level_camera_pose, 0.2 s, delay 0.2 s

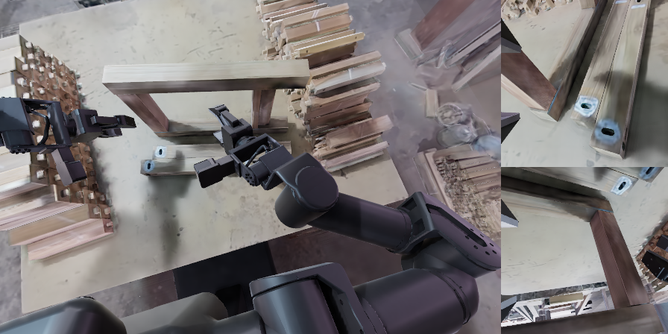R -81 508 252, -58 44 69, -5 -86 50, 66. L -335 544 252, 48 80 36, -83 55 -11, 60. Camera 725, 1 97 25, 100 -1 0
R480627313442544569495414550066 L416636313548580536417555489060

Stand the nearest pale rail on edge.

R479631310441555559495424565060 L417643309542584533424553462060
